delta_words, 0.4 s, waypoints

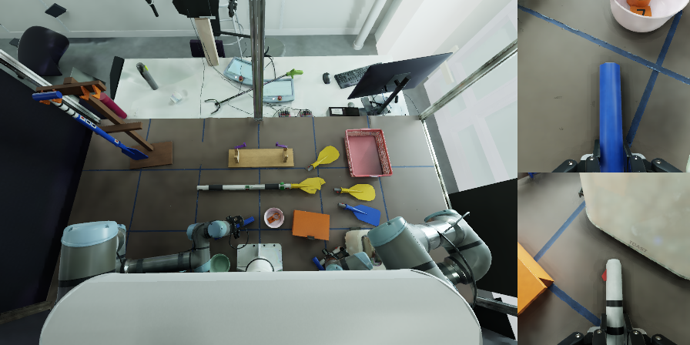R 405 1255 -96, 25 95 16, 55 -1 -83, 22. L -140 1259 71, 20 98 10, 45 -1 -89, 29. Camera 1276, -1 95 32, 100 1 0

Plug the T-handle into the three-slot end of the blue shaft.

R left 24 up 106 away 25 tipnear 2 ccw 9 close 21 L left 4 up 113 away 39 tipnear 2 cw 1 close 29
